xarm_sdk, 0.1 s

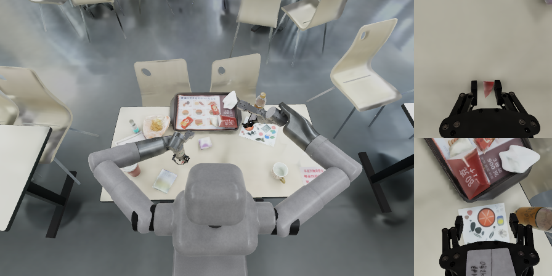R 548 -183 178, 48 35 -81, 84 -43 32, 69. L 368 163 13, 8 -4 -100, -40 -92 0, 25. Camera -111 24 1198, 46 1 -89, 2 -100 1
right.set_servo_cartesian([548.3, -183.0, 177.7, 158.4, -30.0, 74.1])
right.set_gripper_position(843)
left.set_servo_cartesian([368.0, 163.0, 12.6, 179.8, -4.8, -23.5])
left.set_gripper_position(309)

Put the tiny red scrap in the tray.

right.set_servo_cartesian([548.3, -183.0, 177.5, 158.3, -29.9, 74.2])
right.set_gripper_position(844)
left.set_servo_cartesian([368.0, 162.8, 9.6, 179.7, -4.7, -23.4])
left.set_gripper_position(310)
